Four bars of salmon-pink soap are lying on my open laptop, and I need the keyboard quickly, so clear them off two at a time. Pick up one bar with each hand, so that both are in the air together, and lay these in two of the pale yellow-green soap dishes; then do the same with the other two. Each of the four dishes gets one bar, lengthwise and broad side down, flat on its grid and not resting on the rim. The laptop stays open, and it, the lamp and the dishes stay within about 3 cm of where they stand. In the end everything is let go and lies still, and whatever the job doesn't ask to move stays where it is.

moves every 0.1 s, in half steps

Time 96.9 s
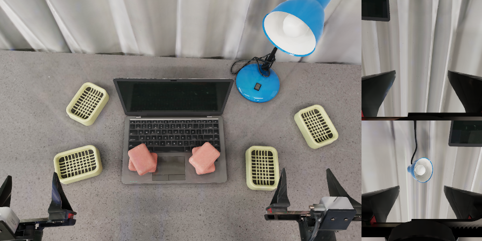C569 R563637277500508600400502499084 L435636272494505600400506494084

R490510505494504500486 L510510507494498500486
R479520513488506501486 L519520513490496499486
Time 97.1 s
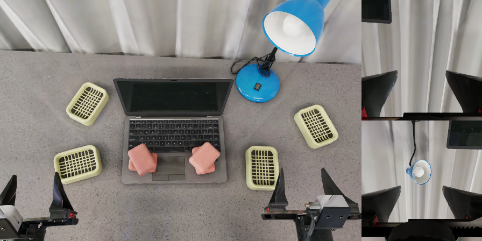C569 R562638277499510599400502499079 L437637272495506600400506494078

R467532522474518502491 L537538524476490499492
R456536529466526506500 L550548535466484496500
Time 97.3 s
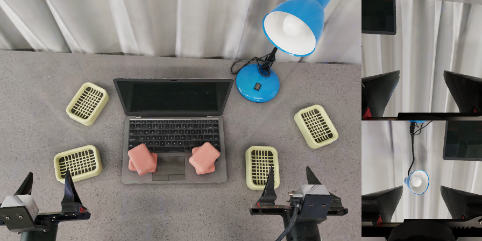C569 R556644280502525597400504501070 L442644275494519598400505493070

R452540533455536509500 L560556542454476493500
R450546535449544515500 L563556546446470491500
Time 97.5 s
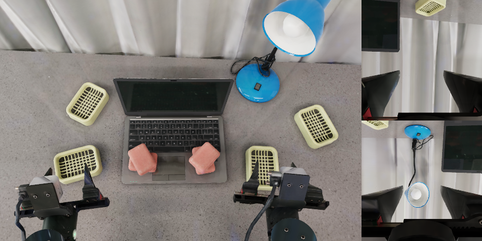C569 R551648284511540591401503511070 L449649279488536592401504486070

R448554531443546519500 L566564544439470486500
R449562523439544520500 L566574536435470482500
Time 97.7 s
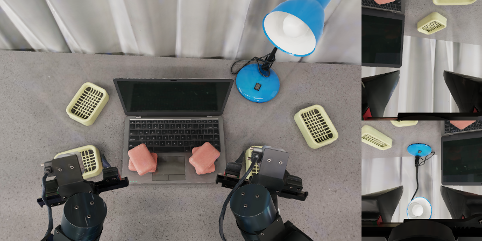C569 R545654288520558579403502524070 L456654284482555582403504476070

R451562517436542524500 L564580530431470480500
R447564515436542528500 L568582528429472478500
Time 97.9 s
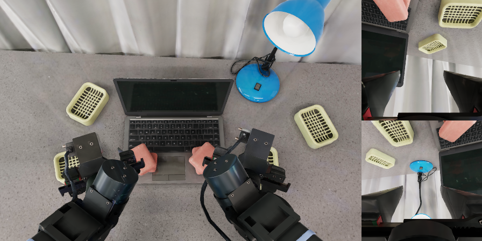C569 R539659291524574563406500535070 L463661289480573566406504467070

R447566513436540530500 L569590526429472476500
R447566511436540532500 L569598522431472474500
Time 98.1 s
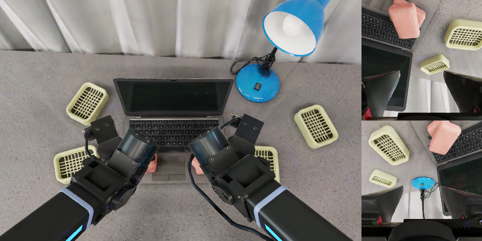C569 R535663293523584548410499544070 L469667292481584552408504460070

R445572513440540537500 L553600513441476476500
R443578513442538539500 L540598506453482481500
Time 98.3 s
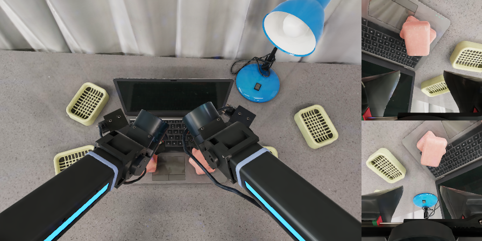C569 R528671296514596524418498557070 L476678295487595529413503451070

R451584507450532535500 L518576499473490490500
R460584504456528531500 L506554494486496497500
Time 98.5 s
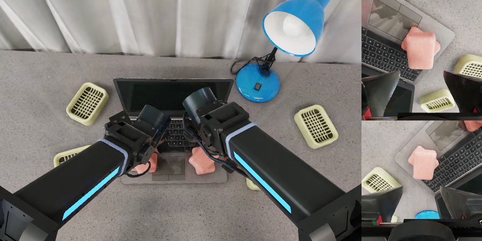C569 R524677298506599512423497564070 L477684295489597522415502448070

R478568499473518518500 L500528498
R492552494486510507500 L498516498
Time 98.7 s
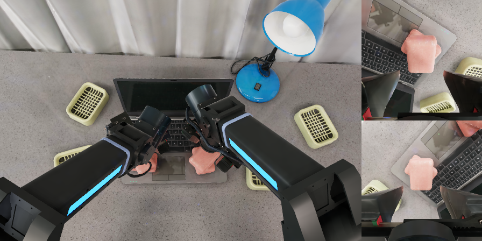C569 R521685298498600501428498569070 L478686295490597521415502448070

R500528496496504500500 L496508498
R502516496 L496506498
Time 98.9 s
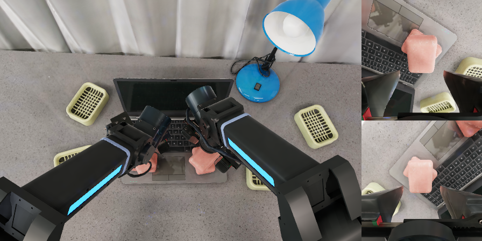C569 R521687298497600501428498570070 L478686295490597521415502448070

R504510494 L496506496
R504510492 L496508496
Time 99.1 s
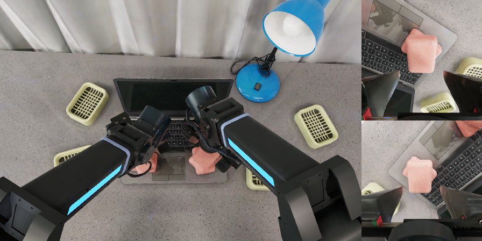C569 R521687298497600501428497570070 L478686295490597521415502448070

R504510492 L496508496
R504508494 L496506496
R504508494 L496506496
R504508494 L496508496
R504508492 L496508496
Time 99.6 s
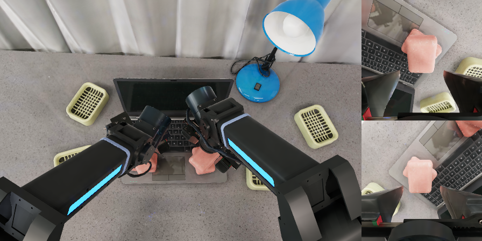C569 R521687298497600501428497570070 L478686295490597521415502448070

R504508492 L496506496
R504506494 L496506496
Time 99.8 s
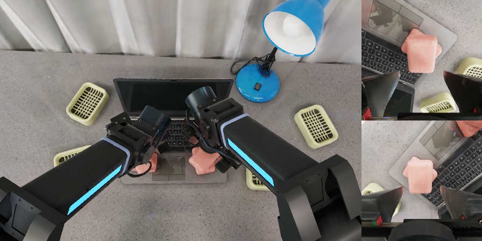C569 R521687298497600501429498570070 L478686295490597521415502448070

R504506494 L496508496
R504506494 L496508496
R504504496 L496506496
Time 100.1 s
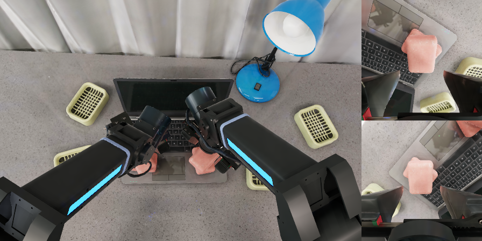C569 R521688298497600500429498570070 L478686295490597521415502448070

R504502498 L496506496
L496508496
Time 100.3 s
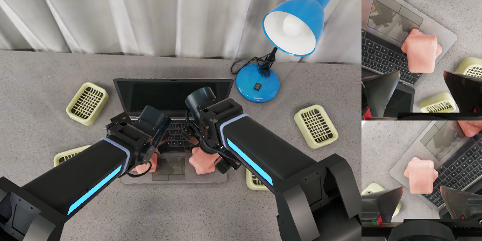C569 R521688298498600500429499570070 L478686295490597521415502448070

L496508496
L496506496
L496506496
L496508496
L496508496
L496506496
L496506496
L496508496
L496508496
R496512498 L500518494
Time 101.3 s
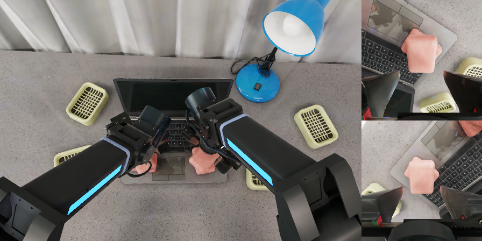C569 R521688298498600500429499570070 L478686295490597521415502448070

R494524496 L505530490498502502500
R494538498 L505546490
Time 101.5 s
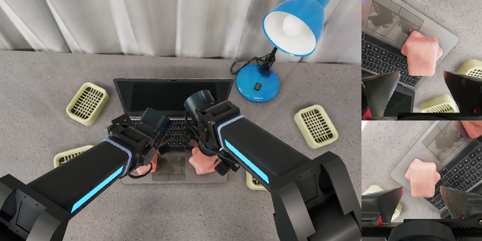C569 R521691297499600499429500570070 L478689294490597521415502448070

R496542502 L502554494498504502500
R496536502 L500548496
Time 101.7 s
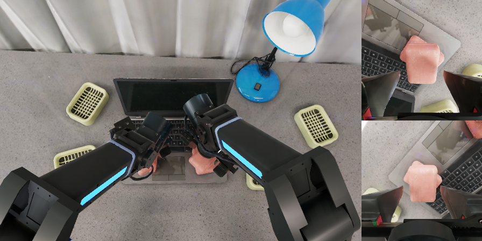C569 R521695297499600499429500570070 L479694294490597521415502448070

R496528502 L498538498
R498520504 L498528498
